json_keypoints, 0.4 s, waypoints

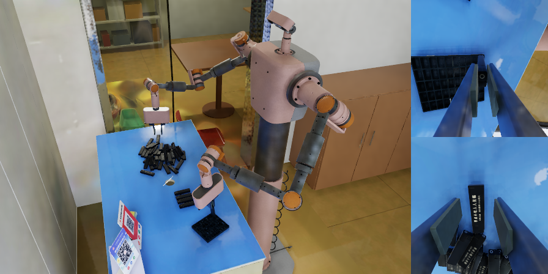R 530 -411 42, 0 0 -100, -95 30 0, 34. L 457 291 88, -19 -22 -96, -90 -36 26, 9. Camera 825 1243 1141, -28 -78 -56, -94 34 0
{"right": {"points": [529.2, -411.4, 161.8, 555.6, -419.5, 41.9, 503.8, -402.9, 41.7]}, "left": {"points": [479.1, 317.3, 202.6, 443.6, 285.3, 91.6, 469.8, 295.8, 84.0]}}

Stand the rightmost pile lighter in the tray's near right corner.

{"right": {"points": [529.1, -411.5, 161.8, 555.1, -419.5, 41.9, 504.1, -403.2, 41.7]}, "left": {"points": [466.0, 303.3, 206.4, 441.8, 281.9, 90.4, 460.1, 289.2, 86.9]}}
